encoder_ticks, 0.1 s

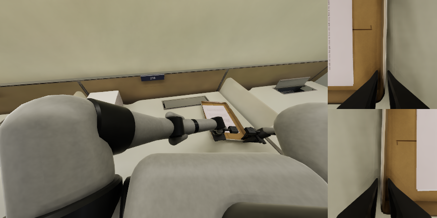R joints -14 59 -14 -40 -6 -52 -73, 348 -499 27, 1 45 -89, 100 -5 -1, 18. L joints -25 -33 -78 -42 4 43 -26, 361 -325 29, -2 -45 -89, -100 6 -1, 17. Torso joints 650. Base. Camera 63 62 642, 69 0 -72, 0 -100 0
1885,2720,1885,1593,1984,1451,1216,18,1765,1672,1158,1574,2089,2533,1747,17,650,0,0,2048

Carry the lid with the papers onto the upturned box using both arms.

1881,2723,1884,1593,1983,1451,1215,3,1765,1672,1158,1574,2089,2533,1746,3,650,0,0,2048
